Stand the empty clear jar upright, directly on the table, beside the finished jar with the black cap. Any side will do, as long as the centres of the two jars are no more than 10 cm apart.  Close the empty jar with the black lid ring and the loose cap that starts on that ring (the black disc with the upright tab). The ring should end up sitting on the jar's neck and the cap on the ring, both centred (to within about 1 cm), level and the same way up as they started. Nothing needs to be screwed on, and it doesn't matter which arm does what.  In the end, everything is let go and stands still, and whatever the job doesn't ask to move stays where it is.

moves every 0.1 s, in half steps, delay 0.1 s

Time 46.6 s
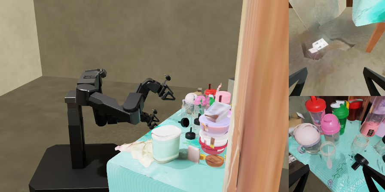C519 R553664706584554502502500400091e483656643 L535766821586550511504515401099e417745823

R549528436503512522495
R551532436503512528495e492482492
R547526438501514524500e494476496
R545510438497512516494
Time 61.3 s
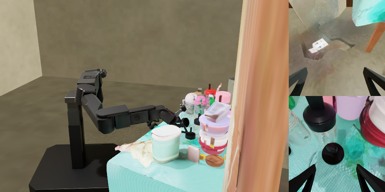C519 R565691646575565513515502401073e453655619 L535766821586550511504515401099e417745823

R532538509
R520526505
R518522509
R517522513
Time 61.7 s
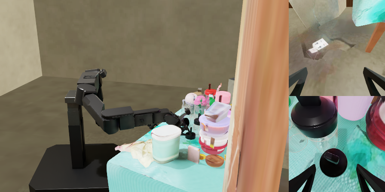C519 R568694645575566512515502401073e457657621 L535766821586550511504515401099e417745823

R517524515
R515522515
R514520511
R516520511
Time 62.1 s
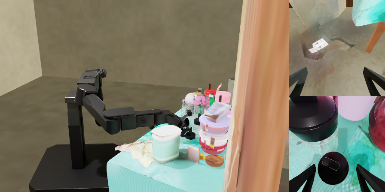C519 R570697646575566512515502401073e459658622 L535766821586550511504515401099e417745823

R515520513
R511518514
R505512512498498502496
R504510510
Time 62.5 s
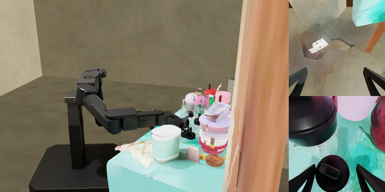C519 R572698646574566512514502401072e461658623 L535766821586550511504515401099e417745823

R504508510
R503508512
R503508514
R503506512
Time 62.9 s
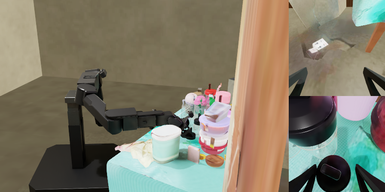C519 R572699647574566512515501401069e461659623 L535766821586550511504515401099e417745823

R502504506498498500477
R500502502498498500477
R500500500498500500488
R500500500500500500490
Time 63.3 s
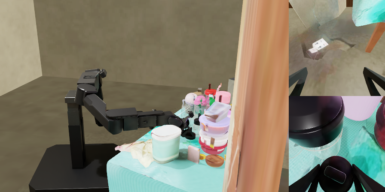C519 R573699648574566512516501401056e462658624 L535766821586550511504515401099e417745823

R500500502500498500490
R500500500500500500490
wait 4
R494484498
R486468493
R482442495
R482416501
